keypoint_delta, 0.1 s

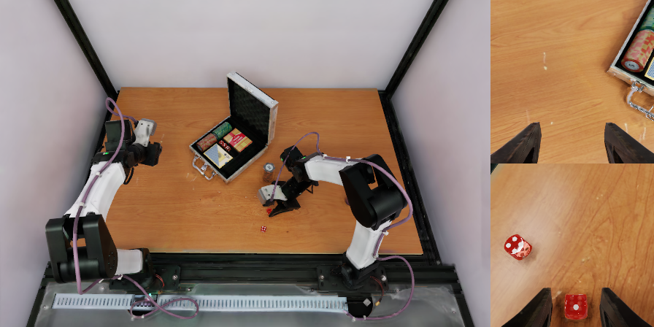R 73 928 390, -58 77 -27, -40 2 92, 33. L -302 799 546, 15 72 68, 97 2 -23, 46. Camera 952, -1 85 52, 100 1 0

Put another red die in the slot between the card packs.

R500500500498500505502500496 L500500500500500500500500500
